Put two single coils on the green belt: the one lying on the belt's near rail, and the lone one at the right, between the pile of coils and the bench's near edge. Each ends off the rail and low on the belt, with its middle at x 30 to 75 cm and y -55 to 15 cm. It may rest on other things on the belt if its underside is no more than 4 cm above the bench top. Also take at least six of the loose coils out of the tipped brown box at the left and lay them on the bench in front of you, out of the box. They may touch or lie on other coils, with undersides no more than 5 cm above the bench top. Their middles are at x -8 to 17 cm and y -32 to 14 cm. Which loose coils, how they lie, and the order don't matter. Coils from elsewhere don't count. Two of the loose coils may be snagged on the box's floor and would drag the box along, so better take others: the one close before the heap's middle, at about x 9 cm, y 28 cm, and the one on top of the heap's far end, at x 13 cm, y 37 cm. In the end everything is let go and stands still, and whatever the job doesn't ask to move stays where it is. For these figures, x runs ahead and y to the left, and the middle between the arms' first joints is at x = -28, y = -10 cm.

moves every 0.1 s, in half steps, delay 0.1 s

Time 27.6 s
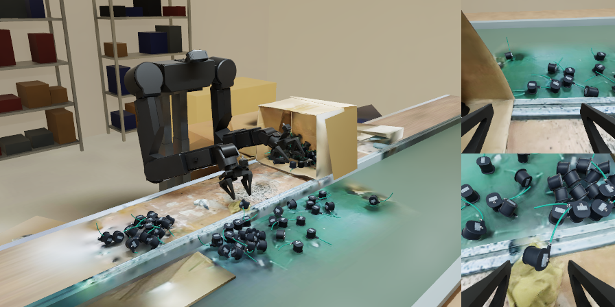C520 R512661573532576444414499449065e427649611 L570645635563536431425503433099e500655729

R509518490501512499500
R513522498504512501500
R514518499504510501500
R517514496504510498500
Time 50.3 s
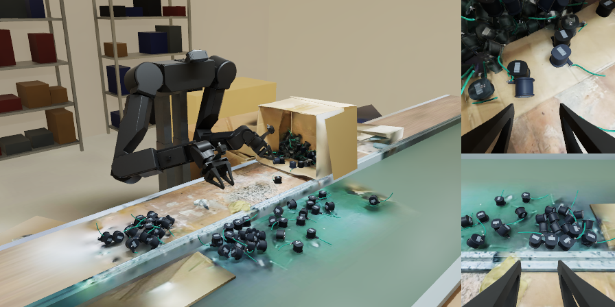C520 R500645564557553437426499433041e401638592 L548660679570569517523501403051e474656722

L498496523501494499500
L498496517
L496498513
L498498511
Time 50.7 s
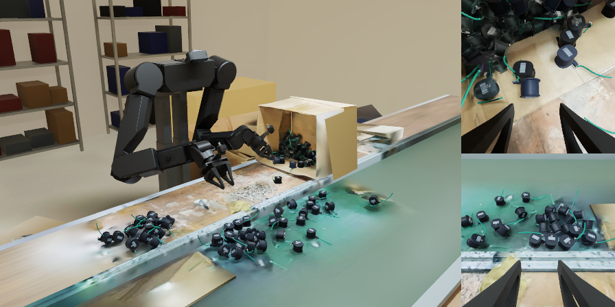C520 R500645564557553437426499433041e401638592 L548660680570569519525501403051e473656723

L498496511
L498496511
L498496511
L499496507
L499498501
L499498501
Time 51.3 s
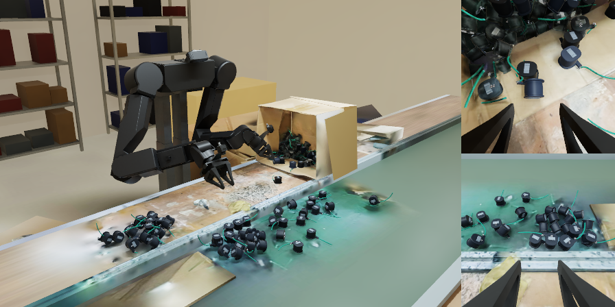C520 R500645564557553437426499433041e401638592 L548659682570569519526501403051e473656724

hold
hold
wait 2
L514516505
L526526510
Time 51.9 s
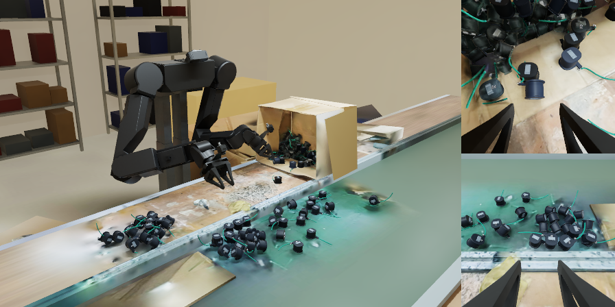C520 R500645564557553437426499433041e401638592 L548659682570569519526500404051e473656724

L532528512503498500500
L522522506
L517520499
L518518498
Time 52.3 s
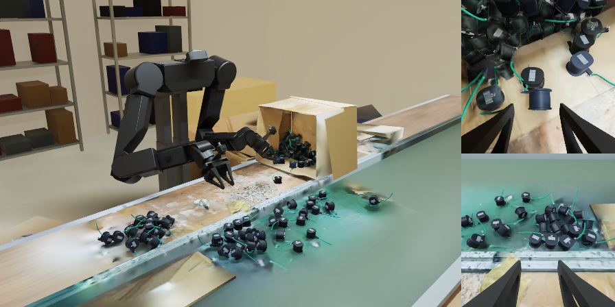C520 R500645564557553437426499433041e401638592 L552663685570569520528500404051e477656727

L520516502
L517516499
L517516499
L518514500
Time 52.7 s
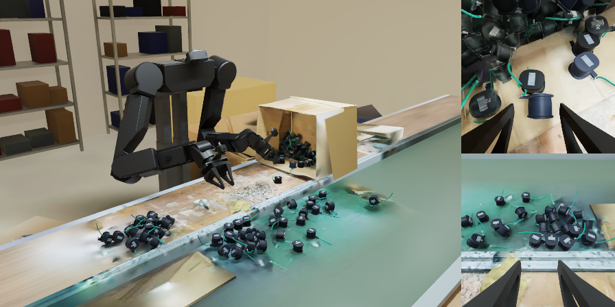C520 R500645564557553437426499433041e401638592 L554665685570569520528500404051e479656729

L517514499
L515512498
L511508497
L507504495
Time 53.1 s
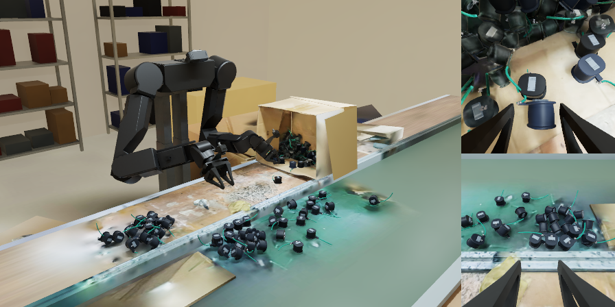C520 R500645564557553437426499433041e401638592 L556667686570569520528500404051e481656730

L507504495
L507504495
L507504495
L504504496
hold
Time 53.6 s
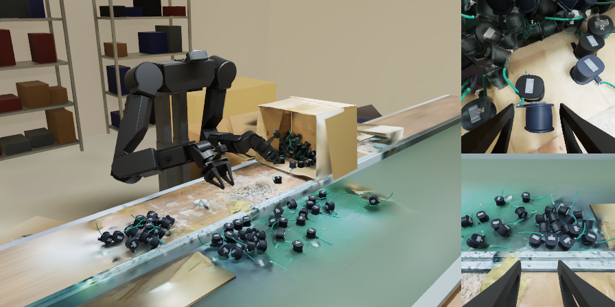C520 R500645564557553437426499433041e401638592 L557667686570569520528500404051e482656730

hold
hold
hold
hold
L500500500500498500460
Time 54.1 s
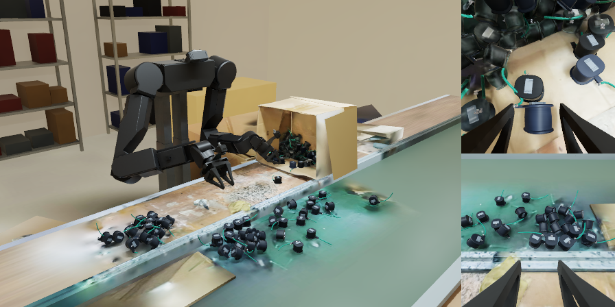C520 R500645564557553437426499433041e401638592 L557668686570569520528500404051e482656730

L500500500500498500460
L500500500500500500462
L497500500500500500469
L499500501500500500469
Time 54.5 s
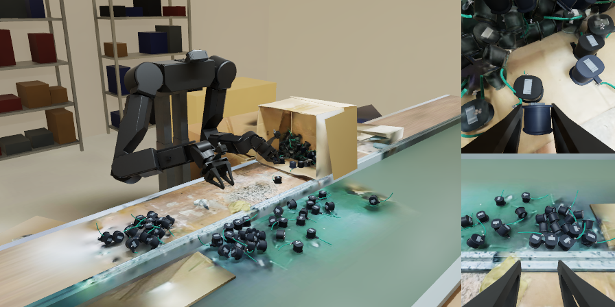C520 R500645564557553437426499433041e401638592 L557668685570569520528500404032e483656730

L497500500500500500469
L496472499500514500490
L493444496500530500490
L485444478498528496490
L475460450497522494490e478502483
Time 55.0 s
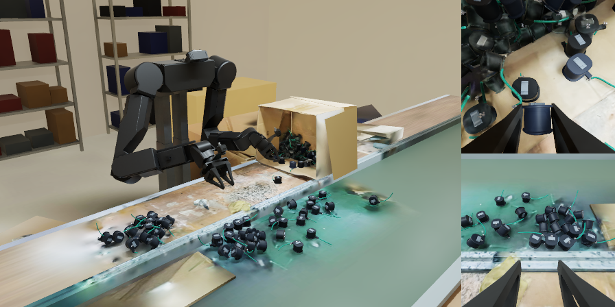C520 R500645564557553437426499433041e401638592 L557663685571569514517503401032e483655732

L474482442494516500490e471506463
L467486435493512502490
L474482431496516496490
L477488439494516500490
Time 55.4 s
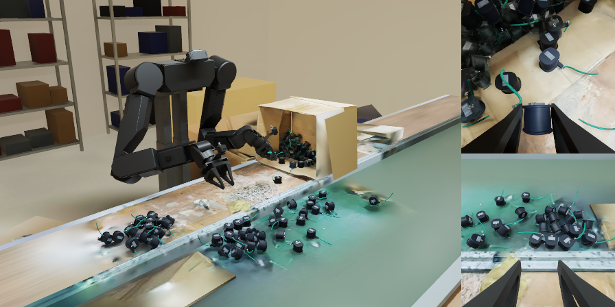C520 R500645564557553437426499433041e401638592 L552660675573568506506503400032e480656729

L471502436496516502490
L471506434497516500490
L470510438497516503490
L473514438499516501490
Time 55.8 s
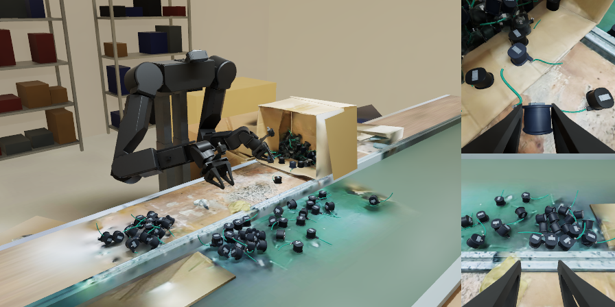C520 R500645564557553437426499433041e401638592 L547660663573568496495500400032e480656724

L474516439500516500490
L471518436500516503490e523504480
L479510460499510501490e526502489
L492514476500506500490
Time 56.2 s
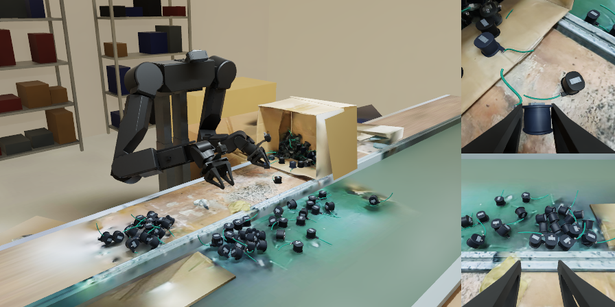C520 R500645564557553437426499433041e401638592 L543662654572569490487500401032e480657721

L498526493
L497530492
L497524492e533500511
L497518494e539500511
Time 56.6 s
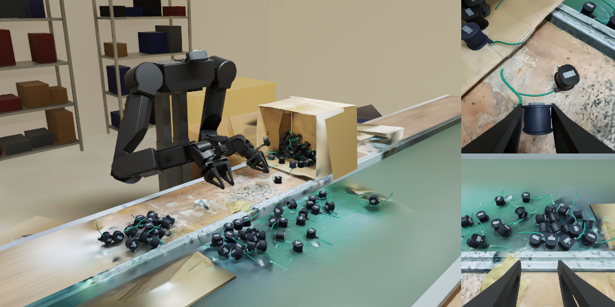C520 R500645564557553437426499433041e401638592 L542667652572569490487499401032e482657721

L501512490503506497490
L498514490
L495516490
L497514492
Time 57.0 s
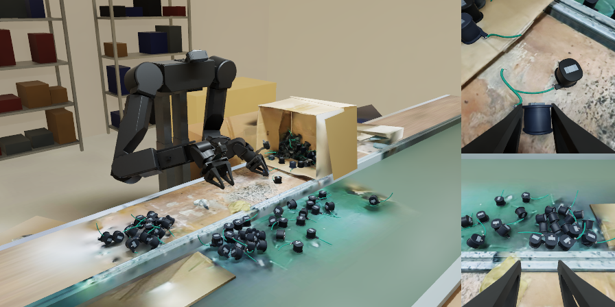C520 R500645564557553437426499433041e401638592 L542670652572569490486500401032e487657722

L498508493e531500504
L500502494e531500504
L503500494501506496490
L496500496
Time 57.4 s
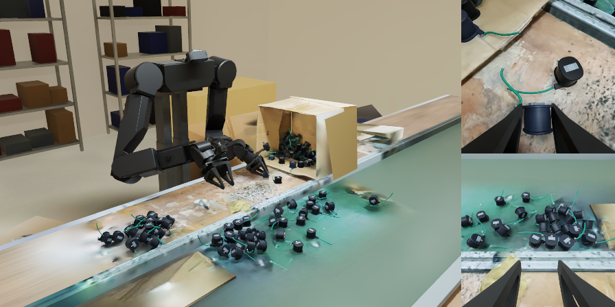C520 R500645564557553437426499433041e401638592 L542671651572569490486500401032e490657722

L497502497
hold
hold
hold
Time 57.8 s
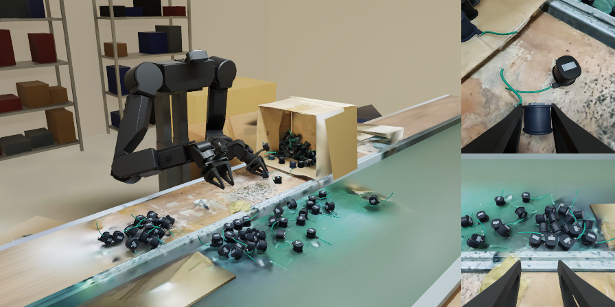C520 R500645564557553437426499433041e401638592 L542671651572568489485500401032e490657722

L499500499500500500524
L499500499500500500524
L500500500500500500521
L500500500500500500505
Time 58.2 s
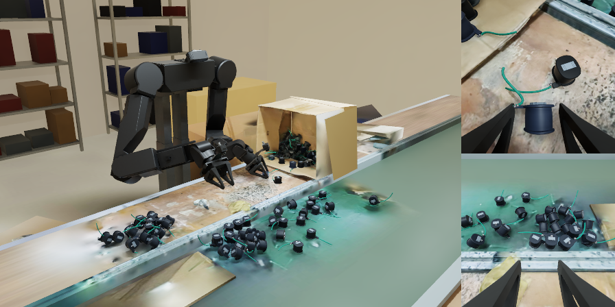C520 R500645564557553437426499433041e401638592 L542671651572568489485500401052e491657723

hold
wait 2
L490464502
L482428502
L511436518492488503500
